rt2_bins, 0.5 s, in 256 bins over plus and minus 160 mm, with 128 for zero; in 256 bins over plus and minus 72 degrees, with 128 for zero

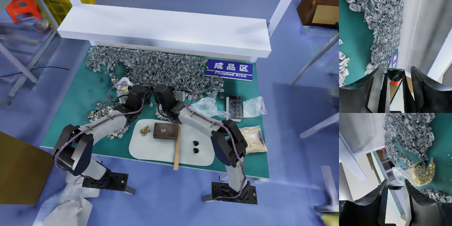R 442 110 169, 86 25 -45, -44 -10 -89, 26. L 437 148 171, 89 5 -45, 45 5 89, 46. Camera -86 0 929, 46 3 -89, 9 -100 1

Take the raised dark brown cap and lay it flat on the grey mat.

0 54 39 89 125 186 144 213 74 211 88 138 189 126 104
